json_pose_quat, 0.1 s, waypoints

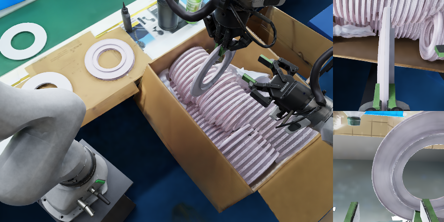R 512 60 258, 7 100 0, -99 7 -13, 71. L 455 147 328, 1 1 -100, -9 -100 -1, 10. Camera 35 -7 863, 33 26 -91, 62 -78 0
{"right": {"position": [0.512, 0.060, 0.258], "rotation": [0.550, -0.513, 0.484, 0.447], "gripper": 0.071}, "left": {"position": [0.455, 0.147, 0.328], "rotation": [0.003, -0.999, 0.044, -0.003], "gripper": 0.010}}

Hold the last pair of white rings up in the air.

{"right": {"position": [0.521, 0.072, 0.256], "rotation": [0.554, -0.513, 0.485, 0.441], "gripper": 0.072}, "left": {"position": [0.454, 0.145, 0.327], "rotation": [0.000, -0.999, 0.044, 0.000], "gripper": 0.000}}
